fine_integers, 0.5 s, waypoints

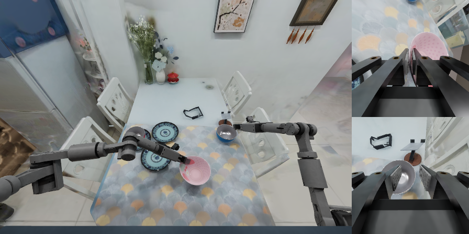R 619 -363 128, 69 15 -71, 15 -99 -6, 38. L 418 -49 91, 11 -68 -72, -63 -61 49, 6. Base. Camera 58 0 743, 72 1 -69, 0 -100 -1
61860,-36273,12812,-27997,-1733,-11446,3761,41839,-4899,9100,23009,-7592,4446,579,0,0,0

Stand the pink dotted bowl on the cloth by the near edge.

61870,-36280,12838,-27995,-1845,-11353,3956,41035,-1700,7300,23024,-7282,4606,0,0,0,-1
